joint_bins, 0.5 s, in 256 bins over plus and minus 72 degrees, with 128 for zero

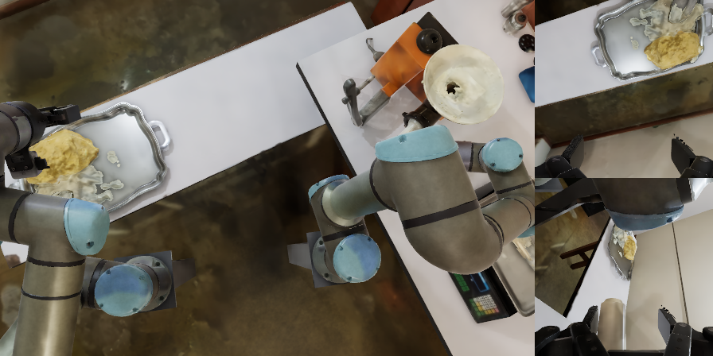R joints 9 -84 122 -65 -66 -62, 267 -412 353, 26 88 -40, 38 28 88, 64. L joints 73 -126 113 -103 -82 -15, 373 343 610, 45 1 -89, -2 100 0, 87. Camera 62 -4 1407, 16 -8 -98, -13 -99 6

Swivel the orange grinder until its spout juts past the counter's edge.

126 132 125 127 123 125 187 128 128 128 128 128 128 254
